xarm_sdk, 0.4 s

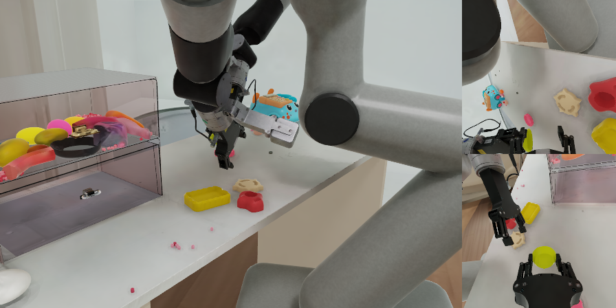R 238 -49 86, 4 74 -67, 94 -26 -23, 48. L 188 37 82, -6 -73 -68, 23 65 -72, 68. Camera -4 907 380, 21 -92 -33, -97 -22 0
right.set_servo_cartesian([238.5, -49.2, 85.5, -161.2, -44.7, 61.3])
right.set_gripper_position(582)
left.set_servo_cartesian([188.0, 37.4, 82.4, -133.1, 7.5, 168.1])
left.set_gripper_position(835)

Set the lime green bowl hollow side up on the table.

right.set_servo_cartesian([239.2, -45.1, 91.2, -157.9, -57.8, 65.5])
right.set_gripper_position(444)
left.set_servo_cartesian([200.3, 33.8, 89.7, -119.5, 4.5, 177.8])
left.set_gripper_position(845)
